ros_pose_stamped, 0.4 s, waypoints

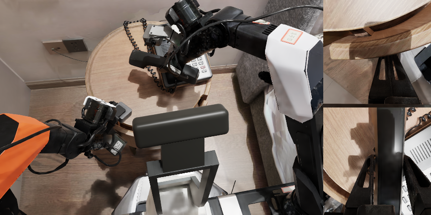R 404 -39 695, 27 44 -86, 87 -49 3, 36. L 258 129 563, 26 -29 -92, -76 -65 0, 0. Camera 30 36 1307, 37 -6 -93, -17 -98 0
right_pose: {position: {x: 0.4039, y: -0.0386, z: 0.6948}, orientation: {x: -0.828, y: -0.492, z: -0.238, w: 0.122}}
right_gripper: {position: 0.0365}
left_pose: {position: {x: 0.2576, y: 0.1288, z: 0.5628}, orientation: {x: 0.890, y: -0.409, z: 0.181, w: 0.082}}
left_gripper: {position: 0.0000}

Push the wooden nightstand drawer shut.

right_pose: {position: {x: 0.3945, y: -0.0356, z: 0.6898}, orientation: {x: -0.781, y: -0.571, z: -0.210, w: 0.144}}
right_gripper: {position: 0.0000}
left_pose: {position: {x: 0.2733, y: 0.1241, z: 0.5667}, orientation: {x: 0.888, y: -0.408, z: 0.195, w: 0.087}}
